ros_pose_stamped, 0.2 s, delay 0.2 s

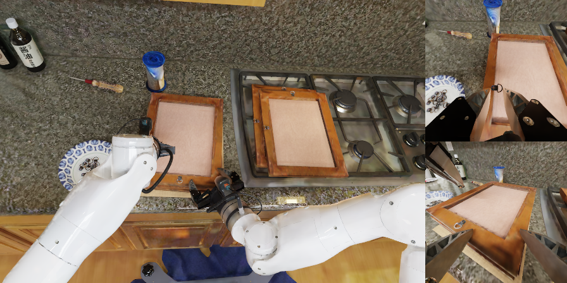R 493 100 79, 82 33 -47, 37 -93 0, 85. L 583 260 119, 59 -6 -81, -9 -100 0, 23. Camera 151 199 878, 50 -14 -86, -10 -99 11
right_pose: {position: {x: 0.4926, y: 0.1000, z: 0.0792}, orientation: {x: -0.842, y: -0.164, z: -0.505, w: 0.095}}
right_gripper: {position: 0.0854}
left_pose: {position: {x: 0.5831, y: 0.2600, z: 0.1188}, orientation: {x: 0.950, y: -0.041, z: 0.309, w: 0.016}}
left_gripper: {position: 0.0226}

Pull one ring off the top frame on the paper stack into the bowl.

right_pose: {position: {x: 0.4929, y: 0.0996, z: 0.0797}, orientation: {x: -0.843, y: -0.164, z: -0.504, w: 0.095}}
right_gripper: {position: 0.0846}
left_pose: {position: {x: 0.5570, y: 0.3753, z: 0.0976}, orientation: {x: 0.941, y: -0.029, z: 0.338, w: 0.011}}
left_gripper: {position: 0.0000}
